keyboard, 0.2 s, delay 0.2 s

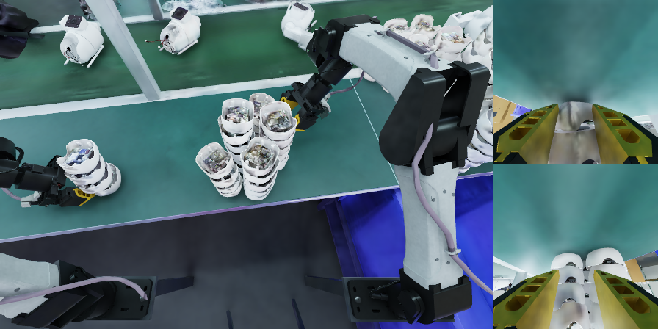R 110 484 368, -52 82 -24, 40 -2 -92, 45. L -410 528 195, 52 84 14, -26 0 97, 45. Camera 549, -1 90 43, 100 1 0

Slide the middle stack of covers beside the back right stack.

R> x1 L> d27 f1 w8 x1
